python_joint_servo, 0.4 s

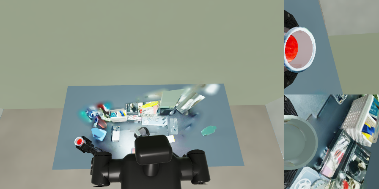R joints 2 -11 49 -81 -13 23 -14, 301 62 29, 55 38 -74, 57 -82 0, 85. L joints -2 14 -5 -18 58 -52 11, 215 608 47, 47 81 -36, 86 -50 -1, 63. Camera 39 38 1516, 39 -1 -92, -2 -100 0
right.servo_j([0.038, -0.189, 0.861, -1.408, -0.224, 0.405, -0.245])
right.gripper.move(0.085)
left.servo_j([-0.035, 0.237, -0.092, -0.315, 1.009, -0.914, 0.194])
left.gripper.move(0.063)

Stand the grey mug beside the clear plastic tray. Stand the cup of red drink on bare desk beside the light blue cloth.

right.gripper.move(0.044)
left.servo_j([-0.020, 0.234, -0.063, -0.354, 0.976, -0.895, 0.209])
left.gripper.move(0.022)
